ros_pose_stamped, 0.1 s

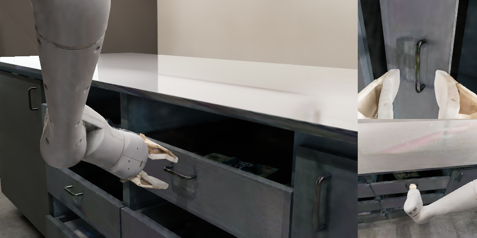R 585 8 -167, 88 7 -47, 47 3 88, 45. Camera 113 -742 138, 55 81 -21, 83 -56 0
pose: {position: {x: 0.5847, y: 0.0083, z: -0.1670}, orientation: {x: 0.583, y: 0.627, z: 0.380, w: 0.349}}
gripper: {position: 0.0454}

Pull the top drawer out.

pose: {position: {x: 0.5906, y: 0.0111, z: -0.1738}, orientation: {x: 0.584, y: 0.627, z: 0.379, w: 0.349}}
gripper: {position: 0.0448}
